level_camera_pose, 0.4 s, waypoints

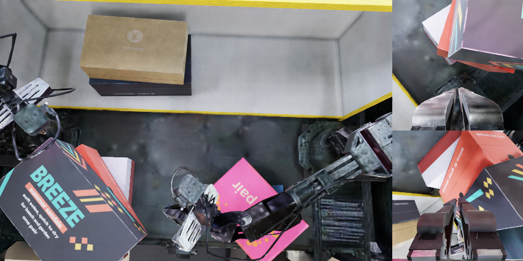R -68 715 -44, -79 61 11, -47 -47 -75, 0. L -367 687 146, 15 93 -35, -62 -19 -77, 0. Camera 989, 0 98 20, 100 0 0
R483679239421561511453453425000 L408672287515593465438481423000

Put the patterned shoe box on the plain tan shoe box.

R478676225417555504455437436000 L403671279520591464433486428000
